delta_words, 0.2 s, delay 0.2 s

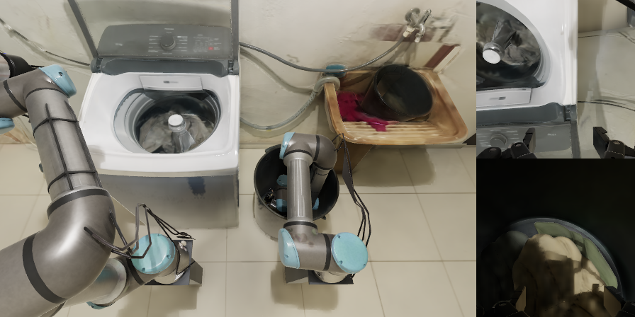R 245 1545 513, -6 98 -17, -86 3 51, 88. L -563 539 602, 7 71 70, -99 0 10, 69. Camera 1681, 1 87 49, 100 -1 0

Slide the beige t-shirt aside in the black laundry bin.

R left 1 down 11 near 6 tipaway 0 L right 0 open 1
